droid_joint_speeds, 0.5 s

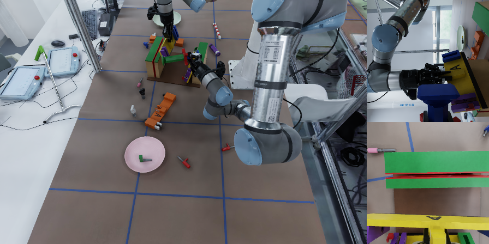R joints 41 -33 89 -112 119 69, 505 -41 233, -6 -1 -100, -21 -98 2, 21. L joints -20 -97 -96 -208 -72 79, 386 187 291, 52 -85 2, 4 0 -100, 26. Camera 377 1112 1026, 3 -58 -82, -100 -4 0

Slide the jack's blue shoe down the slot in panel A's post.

[-0.01, 0.03, 0.01, -0.08, 0.00, 0.17, 1.00, 0.14, -0.11, -0.06, 0.19, 0.31, 0.07, 1.00]
